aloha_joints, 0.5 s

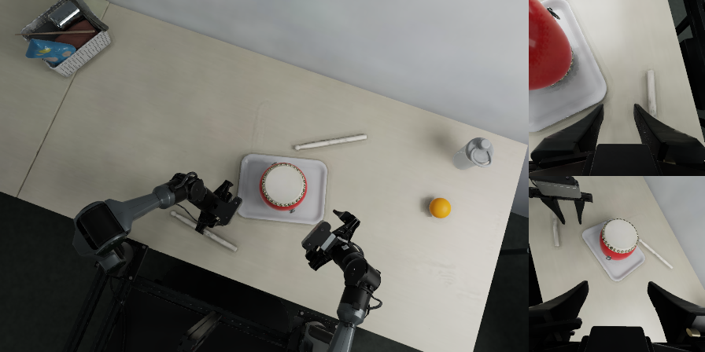R joints -9 69 -47 35 54 -91, 265 -206 192, 38 44 -81, 91 -36 23, 100. L joints -33 101 -48 -40 40 98, 218 62 51, -7 -41 -91, -99 15 1, 47. Camera 120 -106 1387, 18 8 -98, 37 -93 0
[-0.577, 1.765, -0.837, -0.706, 0.693, 1.713, 0.47, -0.150, 1.204, -0.818, 0.612, 0.940, -1.589, 1.00]

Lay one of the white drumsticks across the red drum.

[-0.535, 1.592, -0.614, -0.633, 0.660, 1.712, 0.46, -0.150, 1.204, -0.817, 0.612, 0.940, -1.589, 1.00]
